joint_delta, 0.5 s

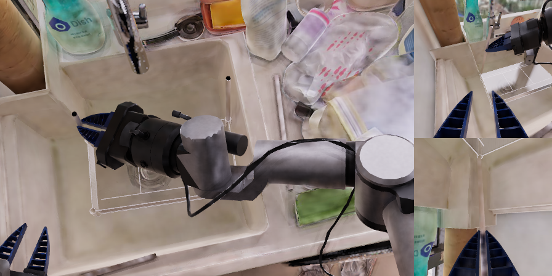R joints -73 -24 79 -78 163 -19 -33, 486 201 68, 48 73 -49, -83 55 0, 8. L joints 58 61 16 -143 -154 -5 -113, 295 293 119, 85 -31 -42, -34 -94 1, 30. Camera 188 22 910, 26 -5 -96, -19 -98 0

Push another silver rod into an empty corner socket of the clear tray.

R531512472514481503439492 L500500500500500500500501
